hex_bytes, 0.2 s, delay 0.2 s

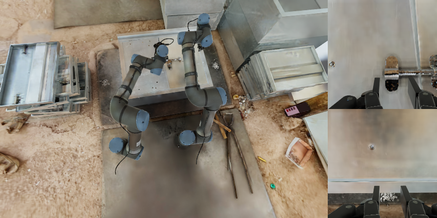R 352 977 856, 19 98 10, -19 -6 98, 27. L 16 1049 778, -7 90 43, 99 0 16, 36. Camera 1374, 5 95 31, 100 -5 0

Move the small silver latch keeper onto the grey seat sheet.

800800800800800800B288057FB8268137DF81794A
